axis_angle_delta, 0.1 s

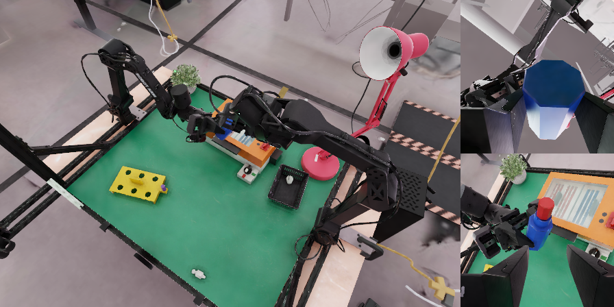R 29 -116 344, 40 60 -69, 43 -79 -44, 35. L 46 -39 249, -6 -99 13, 79 -13 -60, 38. Camera -389 -344 914, 46 31 -83, 55 -83 0

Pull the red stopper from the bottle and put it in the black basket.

right gripper: 3.5
left position: -0.3 -0.6 0.1; rotation: -0.17 -0.98 -0.08 4.9; gripper: 0.0
